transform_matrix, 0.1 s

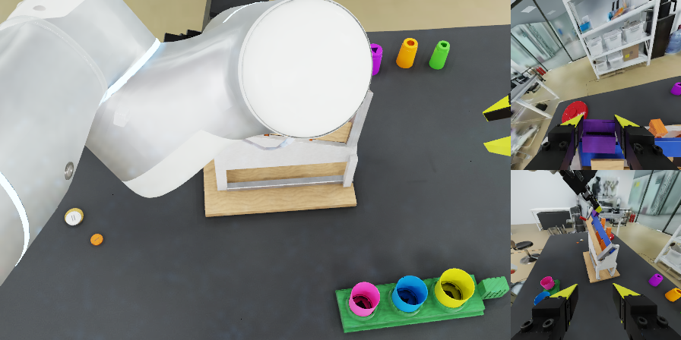R 595 -274 226, 19 77 -61, 97 -24 0, 46. L 703 95 285, 70 23 -68, -1 -94 -33, 44. Camera 182 68 842, 52 -3 -85, -7 -100 0
right matrix: 0.143 0.971 0.192 0.595 0.589 -0.240 0.772 -0.274 0.795 0.003 -0.606 0.226; gripper: 0.046
left matrix: 0.714 -0.010 0.700 0.703 -0.238 -0.944 0.230 0.095 0.659 -0.331 -0.676 0.285; gripper: 0.044

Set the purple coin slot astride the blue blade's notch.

right matrix: 0.145 0.970 0.194 0.595 0.588 -0.242 0.772 -0.274 0.796 0.002 -0.606 0.226
left matrix: 0.705 -0.078 0.705 0.700 -0.361 -0.895 0.261 0.091 0.611 -0.438 -0.659 0.280; gripper: 0.031
